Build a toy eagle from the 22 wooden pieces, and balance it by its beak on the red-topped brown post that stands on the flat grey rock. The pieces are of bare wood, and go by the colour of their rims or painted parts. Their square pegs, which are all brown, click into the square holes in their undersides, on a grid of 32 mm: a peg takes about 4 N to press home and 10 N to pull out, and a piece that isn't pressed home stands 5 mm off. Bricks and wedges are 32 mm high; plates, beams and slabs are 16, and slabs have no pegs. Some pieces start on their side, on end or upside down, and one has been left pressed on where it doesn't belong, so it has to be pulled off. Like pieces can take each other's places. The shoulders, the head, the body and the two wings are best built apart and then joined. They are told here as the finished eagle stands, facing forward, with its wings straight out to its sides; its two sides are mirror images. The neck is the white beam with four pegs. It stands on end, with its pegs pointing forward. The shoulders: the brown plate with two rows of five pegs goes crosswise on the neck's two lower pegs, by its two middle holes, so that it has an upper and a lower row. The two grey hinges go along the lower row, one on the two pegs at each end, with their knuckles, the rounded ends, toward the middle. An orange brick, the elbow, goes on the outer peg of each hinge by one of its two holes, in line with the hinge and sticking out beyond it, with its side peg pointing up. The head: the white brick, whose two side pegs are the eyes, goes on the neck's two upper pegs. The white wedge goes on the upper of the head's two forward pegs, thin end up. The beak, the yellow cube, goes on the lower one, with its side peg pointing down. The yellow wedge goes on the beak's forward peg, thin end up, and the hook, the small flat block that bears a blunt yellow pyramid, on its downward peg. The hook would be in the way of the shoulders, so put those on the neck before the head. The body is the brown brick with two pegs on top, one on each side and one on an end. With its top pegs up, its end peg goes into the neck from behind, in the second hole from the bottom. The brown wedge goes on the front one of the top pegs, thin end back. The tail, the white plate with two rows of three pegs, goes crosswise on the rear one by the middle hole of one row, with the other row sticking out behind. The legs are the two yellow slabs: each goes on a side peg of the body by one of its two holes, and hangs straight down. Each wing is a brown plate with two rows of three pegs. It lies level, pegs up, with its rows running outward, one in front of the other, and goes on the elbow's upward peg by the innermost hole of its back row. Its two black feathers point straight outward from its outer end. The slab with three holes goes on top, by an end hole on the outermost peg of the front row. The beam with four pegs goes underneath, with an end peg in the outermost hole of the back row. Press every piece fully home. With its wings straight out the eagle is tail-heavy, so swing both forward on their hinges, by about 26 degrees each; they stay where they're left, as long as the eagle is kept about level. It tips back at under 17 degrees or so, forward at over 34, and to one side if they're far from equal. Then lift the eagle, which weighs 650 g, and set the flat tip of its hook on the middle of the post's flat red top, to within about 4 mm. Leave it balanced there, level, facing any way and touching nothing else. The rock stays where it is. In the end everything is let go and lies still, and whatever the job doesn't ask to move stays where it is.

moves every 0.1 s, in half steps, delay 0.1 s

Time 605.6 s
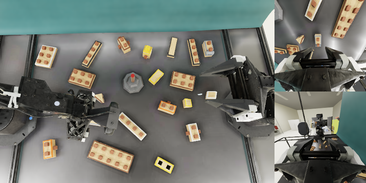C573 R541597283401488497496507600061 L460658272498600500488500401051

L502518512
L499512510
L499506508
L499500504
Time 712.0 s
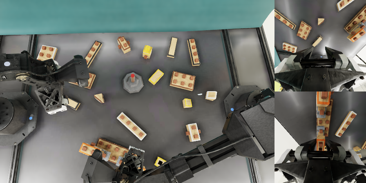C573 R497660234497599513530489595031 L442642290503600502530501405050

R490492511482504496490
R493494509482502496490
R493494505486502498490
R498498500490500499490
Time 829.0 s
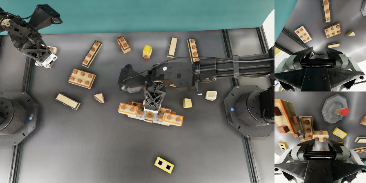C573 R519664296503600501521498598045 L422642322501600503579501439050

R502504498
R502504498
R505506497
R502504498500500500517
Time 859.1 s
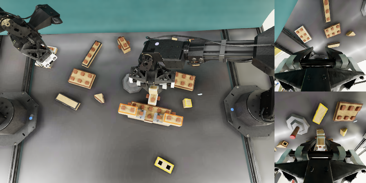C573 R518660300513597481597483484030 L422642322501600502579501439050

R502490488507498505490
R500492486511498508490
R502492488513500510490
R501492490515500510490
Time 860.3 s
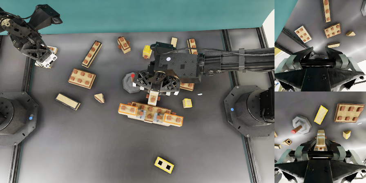C573 R519660299501600500598499481030 L422642322501600502579501439050

R500492500
R498492500
R500494500
R500492502
R500500500500500500490
R500500500
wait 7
R500502500
R500506500
R502510500
R504516501500500498490
R506520501
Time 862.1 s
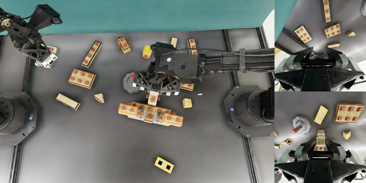C573 R519660299500600501598500481030 L422642322501600502579501439050

R508524499499502496490
R506518499500500500490
R504510499501500504490
R506510501495500505490
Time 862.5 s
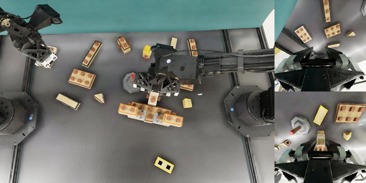C573 R519662299500600501598500481030 L422642322501600502579501439050

R506508501491500505490
R506508499490500497490
R504508499491500489490
R504508501496500483490
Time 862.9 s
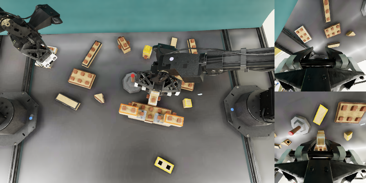C573 R519663299498600497598501480030 L422642322501600502579501439050

R504508499499500480490
R504506499506500485490
R504508499514500488490
R506510499515500496490
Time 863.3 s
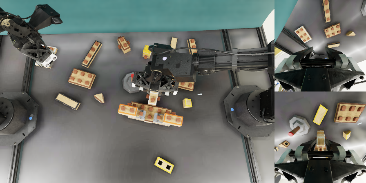C573 R519663299505600498598495480030 L422642322501600502579501439050

R508512499514498502490
R508512497507498507490
R510512499503500510490
R508510499495500505490
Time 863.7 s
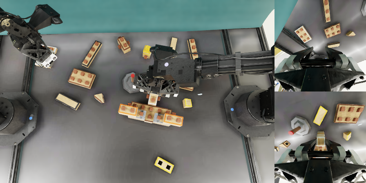C573 R519663299502600504598499480030 L422642322501600502579501439050

R508512499490500497490
R508514501491500491490
R508516501495500489490
R510518499497500490490
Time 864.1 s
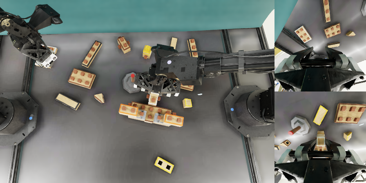C573 R519663299500600501598500481030 L422642322501600502579501439050

R512520498497500490490
R514524498497502490490
R500500500500500500490
hold
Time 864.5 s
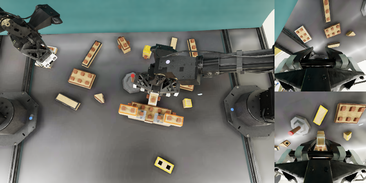C573 R519663299501600501598499481030 L422642322501600502579501439050

hold
R500504498
R502504500500500498521
R502504500500500498521
R502504498500500500518
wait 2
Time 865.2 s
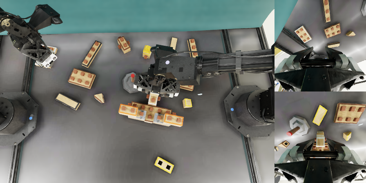C573 R520664299502600501598498481050 L422642322501600502579501439050

hold
hold
R498464502
R498432502
R489422553525504491500
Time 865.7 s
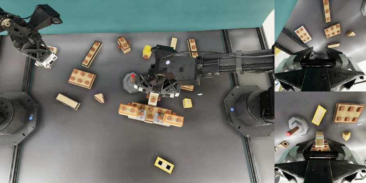C573 R521661299504600501598496481050 L422642322501600502579501439050

R482430601549508482500
R477460638567512479500
R475486654576510478500
R468498649577508484500
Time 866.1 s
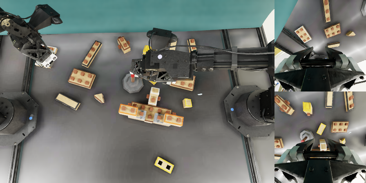C573 R518654315515595528597493475050 L422642322501600502579501439050

R464498642576506488500
R469514607560502492500
R474530571541500495500
R482536540522500501500
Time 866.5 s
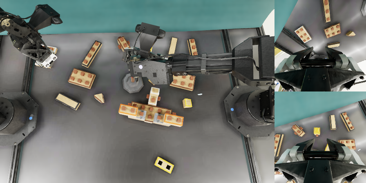C573 R513659336523574564595496470050 L422642322501600502579501439050

R487536522510500503500
R490526513
R496522512
R498514512
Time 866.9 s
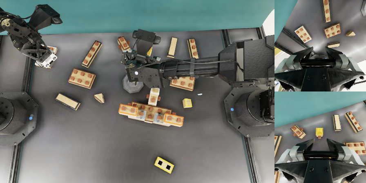C573 R511665338522572566596498471050 L422642322501600502579501439050

R498506512
R503502510
R503498510
R503494510
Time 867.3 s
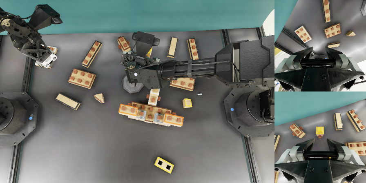C573 R511667338522572566596498471050 L422642322501600502579501439050

R502494512
R503494510
R503494510
R503494510
R501494508
R501494508
R503496508
R501494508
R503496506
R503496506
R503496506
R501494508
R503494508
R503496508
R503494508
R501494508
R503496506
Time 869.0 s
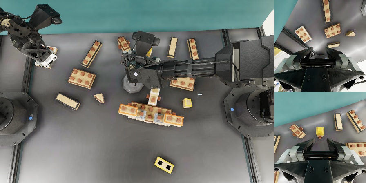C573 R511667338522572566596498470050 L422642322501600502579501439050

R502496502
hold
R501498504
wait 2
R501506506
R500518512502502498500
R502526514
R500524514
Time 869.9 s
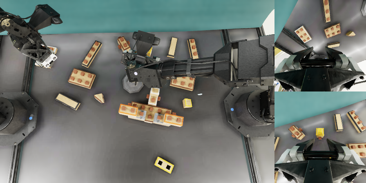C573 R512669340524571567595497469050 L422642322501600503579501439050

R500520518
R500522518
R504520519
R504516515
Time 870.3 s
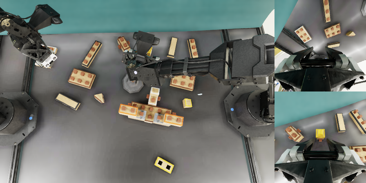C573 R512673343523571567595498469050 L422642322501600503579501439050

R501512510
R503510506
R502506502
R504506503
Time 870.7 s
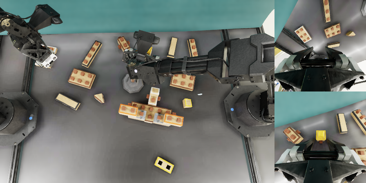C573 R512674345523571567595498469050 L422642322501600503579501439050

R502506500500500500460
R502502502500500500460
R502502500500500500464
R502502500500500500471
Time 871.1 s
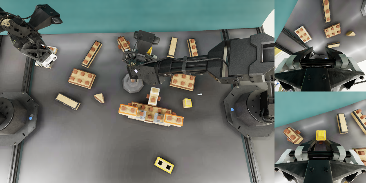C573 R512674345523571567595498469030 L422642322501600503579501439050

R502502500500500500471
R502500500500500500471
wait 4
R500470500
R500440500
R493388495500496500490
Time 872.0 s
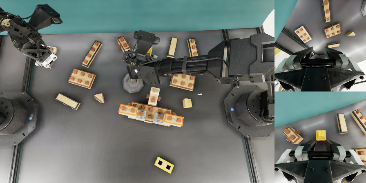C573 R513673345523571567595497469030 L422642322501600503579501439050

R481348489501494504490
R449352463501480506490
R420376433499468506490
R399422397497456506490
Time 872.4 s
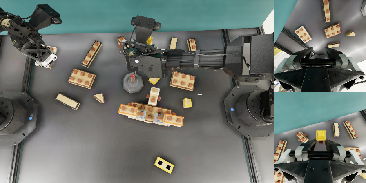C573 R508652341518571568597496478030 L422642322501600503579501439050

R393448382497450508490
R398466377497448506490
R402474376499448506490
R411482371499450504490
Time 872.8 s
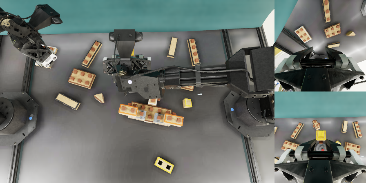C573 R493646324499572569600497504030 L422642322501600503579501439050

R413486367499450504490
R422484362500450502490
R428482359499450504490
R437482354501450504490
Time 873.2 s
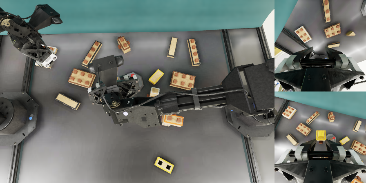C573 R480645302479572566594497533030 L422642322501600503579501439050

R442482351501452504490
R452500352501454504490 L520504487497488494500
R459514355501456504490 L540506473493476489500
R472558393501468504490 L570510447486456484500
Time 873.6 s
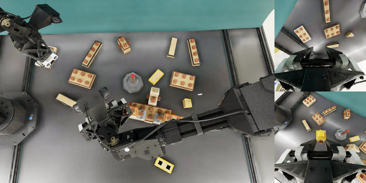C573 R472646278462572558582497557030 L423642321503600502582499443050

R483592433501480504490 L591516424478446481500
R490602468499490504490 L595516410472440482500
R496600485 L594514406468438482500
R498572486 L582512400465438487500
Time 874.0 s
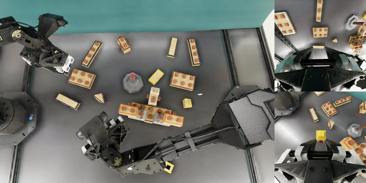C573 R470662267455571553575499566030 L439643310515599494596484478050

R498552484 L577508395461438491500
R499534480 L565508392458438496500
R499524476 L559506393458440500500
R501516480 L547506389455440504500
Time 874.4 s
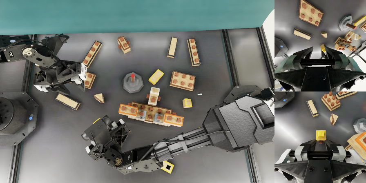C573 R470672267455571554576499565030 L452644292526595480595479524050

R501510480 L541506389455442508500
R500502486 L530508399458448512500
R498498486 L523510408462454513500
R500498488 L514526443474472511500
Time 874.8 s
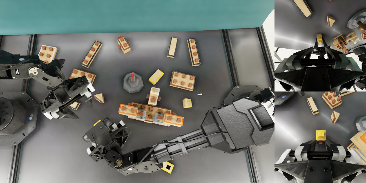C573 R470674266455571554575499566030 L460645273532588466577496563050

R497496490 L506544473485486506500
R498496488 L503550494494494503500
R498498488 L502544500
R498494486 L502536500
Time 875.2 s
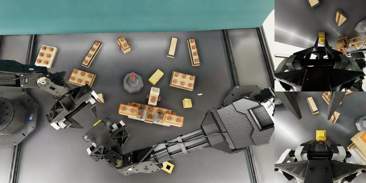C573 R470674266455571554575499566030 L461651270533587463574501567050

R498494488 L498532500
R498494488 L498524502
R500496486 L498518502
R498496488 L494512501
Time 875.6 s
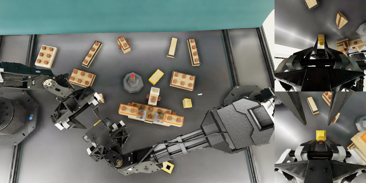C573 R470674266455571554575499566030 L462655270533587463574501567050

R500498486 L494506501
R500498486 L494506501
R498496488 L494508499
R500496486 L494508499
R498494488 L494506499
R498496488 L492506499
R496496485 L492506499
R500496486 L494506499
R498492488 L494506499
R500494488 L494506499
R498492488 L492506499
R498494488 L492506499
R498494488 L494506499
R499494490 L494504499
R498494486 L494504499
R498494488 L492506499
R498494484 L494504499
R498494488 L494504499
R498494488 L494504499
R500496488 L496504499
R499494490 L496504501
R497494490 L494504499
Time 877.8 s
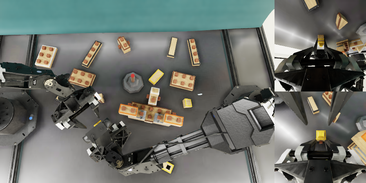C573 R470674265454571553575498566030 L462655270533587463574501567050

R497494492 L494504499
R497494494 L494504499
R499496494 L500504500497500504500
R499494492 L506504503497502504500
R497494492 L512508502
R497494494 L518508502500502500500
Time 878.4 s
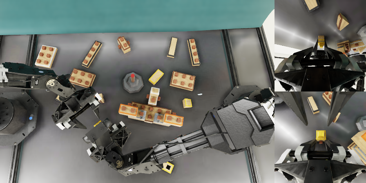C573 R470674265454571553575498566030 L462657270531587462574503567050

R497494490 L521522495
R497494492 L524534485
R497492492 L525538481
R497494492 L521536477
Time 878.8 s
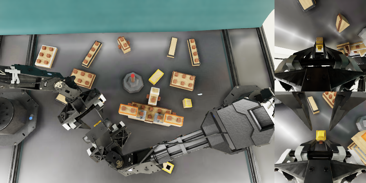C573 R470674265454571553575498566030 L466663269530588462574503567050

R497494492 L517528480
R497494492 L513524482
R497492492 L510514487
R499496492 L508510489
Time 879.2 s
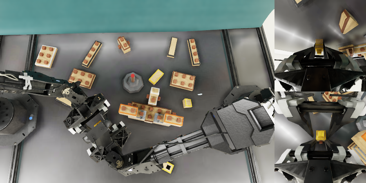C573 R470674265454571553575498566030 L468667267530588463574503567050

R497494494 L505504493
R497494492 L503500494
R499496492 L501500494500502500460
R499496492 L501498494500502500460
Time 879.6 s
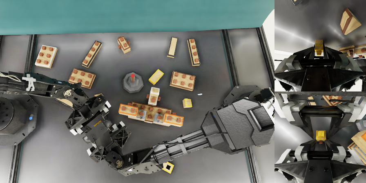C573 R470674265454571553575498566030 L468668267531588463574503567036

R497494490 L501498494500502500464
R497494492 L503498496498502500470
R499496492 L503496494498502500470
R497494492 L503496494500502500470
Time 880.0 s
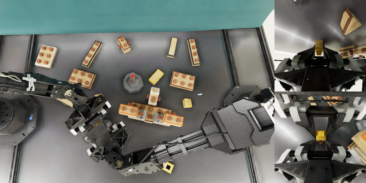C573 R470674265454571553575499566030 L468668267530588462574503567030

R497494492 L503496496
R499496492 L501498494
R499496494 L501498494
R499494496 L501496494
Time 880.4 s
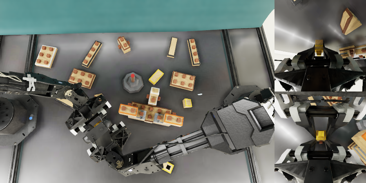C573 R470674265454571553575499566030 L468668267530588463574503567030

R497492492 L503496494
R497494494 L501498494
R495492493 L501496494
R497492492 L501498494
R499494492 L501496494
R499494496 L501498494
R497494494 L503496496
R497494492 L501498494
R497492492 L503496496
R497494494 L501496494
R497494492 L503496496
R499494492 L503496496
R499496492 L503496494
R497494494 L501496494
R497492492 L501498496
R499494492 L503496496
R499494492 L501498494
R497494494 L503496496
R497496494 L503496494
R497494492 L501498496
R497492492 L501496494
R503506492500498498490 L503490494
R505516493501498496490 L503486494500502498490
R505520495 L507478495
R509522493501498494490 L509472495
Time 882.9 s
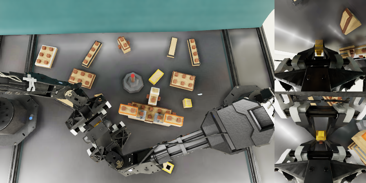C573 R470674265454571554575499566030 L468668267529588463574503567030

R511526493501498492490 L511468493499502494490
R515532494501500490490 L513466494499500492490
R515536492499500490490 L515464494499500490490
R517540492499498490490 L517462494499500490490
